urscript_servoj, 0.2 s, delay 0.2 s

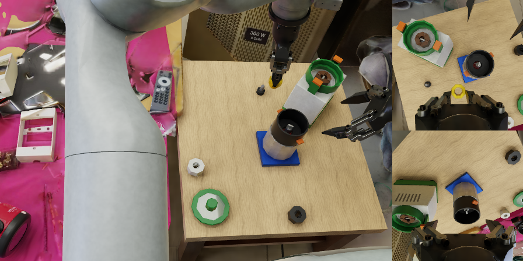R joints -83 -43 28 120 -81 7 15, 437 -208 184, 36 45 -82, -77 63 0, 92. L joints 130 89 -87 -62 -55 31 65, 534 -103 185, -4 -16 -99, -97 26 -1, 26. Camera 3 205 869, 50 -16 -85, -9 -99 14
servoj([-1.4413, -0.7516, 0.4924, 2.0970, -1.4206, 0.1299, 0.2684]) # right
rq_move(13) # right
servoj([2.2664, 1.5533, -1.5264, -1.0767, -0.9524, 0.5471, 1.1398]) # left
rq_move(185) # left

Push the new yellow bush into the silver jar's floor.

servoj([-1.4496, -0.6731, 0.4024, 2.0634, -1.5246, 0.0943, 0.2885]) # right
rq_move(11) # right
servoj([2.2324, 1.5548, -1.5457, -1.1765, -0.9268, 0.4690, 1.1490]) # left
rq_move(255) # left
